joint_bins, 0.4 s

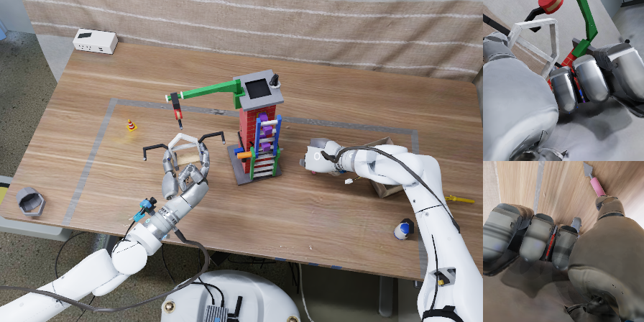R joints -16 -54 -37 -87 -89 59 -6, 596 -223 99, 52 -20 -83, -37 -93 0, 32, tips -50 -142 234, -48 -183 234, -20 -143 134, 1 -143 131, 21 -149 124. L joints 69 59 28 -135 170 -2 -18, 504 139 267, 85 32 43, 30 -95 10, 68, tips -73 128 220, -76 212 220, -32 149 122, -11 151 120, 9 156 112. Camera 32 -62 1116, 47 6 -88, 12 -99 0

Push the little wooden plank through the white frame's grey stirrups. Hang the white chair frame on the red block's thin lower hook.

128 128 128 128 128 128 128 84 128 128 128 128 128 128 128 128 128 128 128 128 128 128 128 83 157 184 138 140 137 93 68 128 128 128 128 128 128 128 128 128 128 128 128 128 128 128
